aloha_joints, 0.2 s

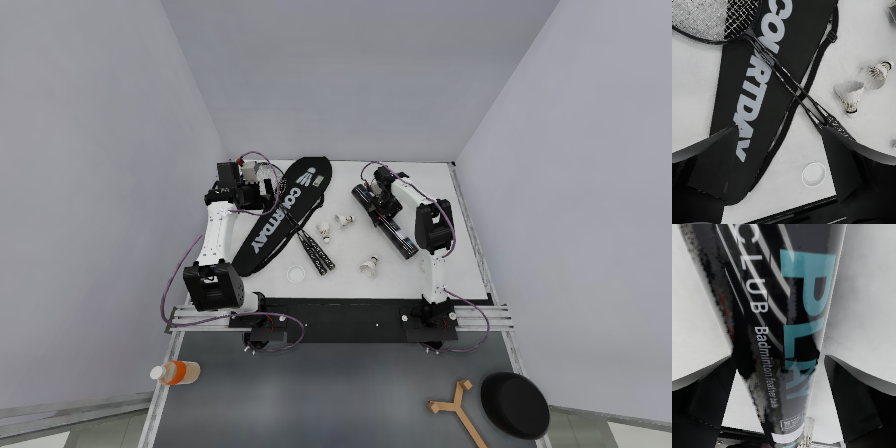R joints 15 127 102 -58 -2 -13, 399 -179 33, 10 7 -99, 54 -84 -1, 85. L joints 7 83 76 -44 20 1, 360 294 209, 64 -25 -72, -12 -97 23, 86. Camera -172 45 965, 51 -2 -86, 0 -100 2
[0.125, 1.444, 1.323, -0.768, 0.351, 0.023, 1.00, 0.266, 2.225, 1.787, -1.015, -0.041, -0.219, 0.99]

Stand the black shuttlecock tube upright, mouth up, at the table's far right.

[0.125, 1.444, 1.323, -0.768, 0.351, 0.023, 1.00, 0.274, 2.236, 1.759, -0.960, -0.049, -0.217, 0.95]
